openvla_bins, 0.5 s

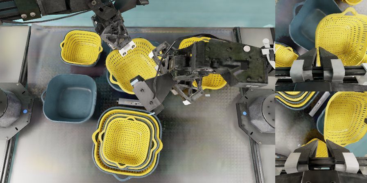R 79 -36 534, -14 12 98, -59 -81 1, 20. L -50 -137 600, 27 34 90, 58 69 -43, 2. Camera 716, 3 -29 -96

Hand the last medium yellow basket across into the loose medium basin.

172 131 147 128 126 132 84 91 141 125 127 139 163 0
